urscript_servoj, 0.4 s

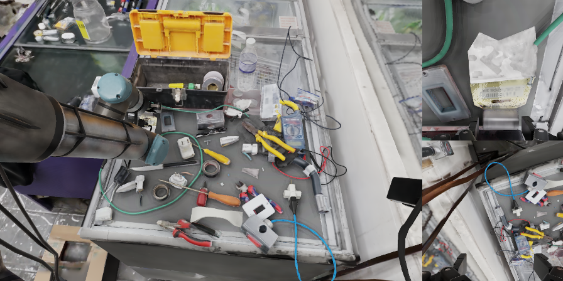R joints 77 -125 111 -104 -83 -12, 378 -223 427, 48 1 -88, -1 100 1, 88. L joints 87 -61 119 -177 -79 -20, 633 456 24, 47 17 -86, -34 94 0, 58. Camera 145 -6 768, 51 22 -83, 40 -92 0
servoj([1.3406, -2.1777, 1.9361, -1.8170, -1.4509, -0.2070]) # right
rq_move(0) # right
servoj([1.5225, -1.0562, 2.0816, -3.0876, -1.3768, -0.3457]) # left
rq_move(85) # left

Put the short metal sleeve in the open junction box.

servoj([1.5261, -1.0347, 2.0757, -3.1038, -1.3786, -0.3424]) # left
rq_move(202) # left
